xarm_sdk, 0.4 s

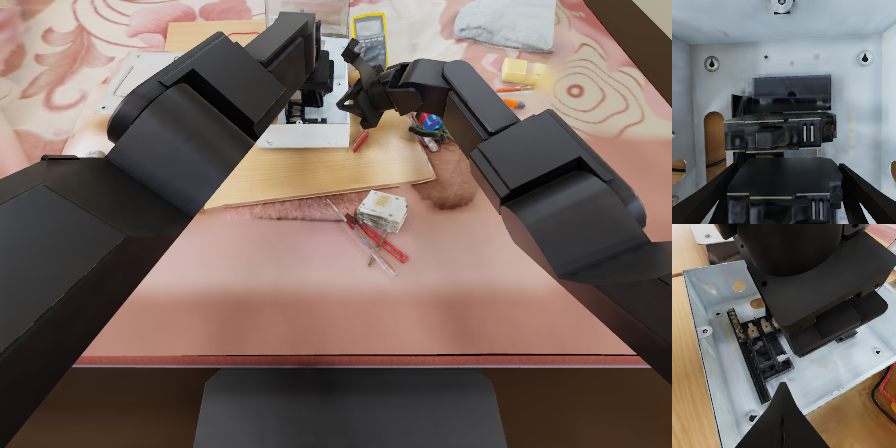R 733 16 78, 41 73 -55, 90 -42 11, 0. L 805 95 60, 39 3 -92, -1 -100 -4, 74. Base. Camera 218 27 488, 50 0 -87, 0 -100 0
right.set_servo_cartesian([733.2, 15.9, 78.5, 169.2, -55.7, 73.7])
right.set_gripper_position(0)
left.set_servo_cartesian([804.6, 94.9, 59.9, -177.6, -23.0, -1.5])
left.set_gripper_position(630)
base.move(0.0, 0.0, 0.0)

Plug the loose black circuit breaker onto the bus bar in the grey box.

right.set_servo_cartesian([724.7, 7.8, 50.9, 172.2, -53.1, 70.6])
left.set_servo_cartesian([806.7, 96.3, 64.2, -177.1, -22.7, -0.7])
left.set_gripper_position(498)
